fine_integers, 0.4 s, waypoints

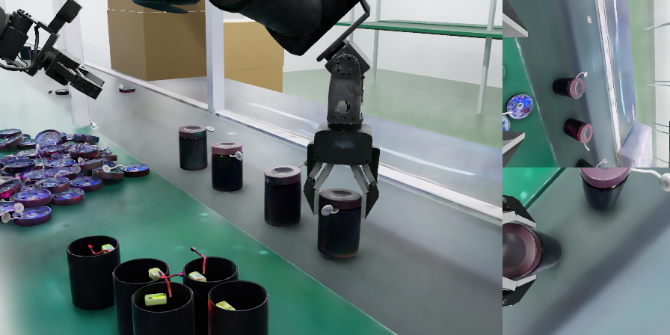R 554 -236 62, -1 0 -100, 77 -64 -1, 61. L 360 324 159, 77 -23 -59, -27 -96 2, 107. Camera 83 -858 364, 44 85 -30, 89 -46 0
55444,-23601,6192,-28435,-13254,92,6123,36009,32402,15880,26532,-3543,13455,10660

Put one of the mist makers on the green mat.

55595,-23684,8870,-28467,-13231,38,5058,36009,32402,15880,26532,-3543,13455,10660
